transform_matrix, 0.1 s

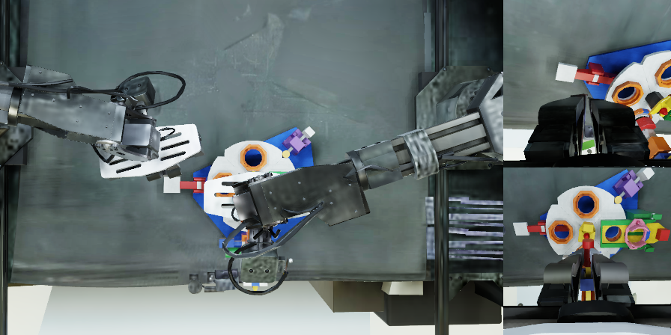R -135 -46 175, 2 -1 -100, -3 -100 1, 7. L -107 93 137, -22 -21 -95, 27 -95 15, 0. Camera -122 0 852, 3 -6 -100, 0 -100 6
right matrix: 0.999 -0.029 0.017 -0.135 -0.028 -1.000 -0.014 -0.046 0.017 0.013 -1.000 0.175; gripper: 0.007
left matrix: 0.938 0.270 -0.216 -0.107 0.226 -0.951 -0.210 0.093 -0.262 0.149 -0.954 0.137; gripper: 0.000

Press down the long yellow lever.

right matrix: 0.998 -0.067 0.001 -0.133 -0.067 -0.998 0.002 -0.051 0.000 -0.002 -1.000 0.213
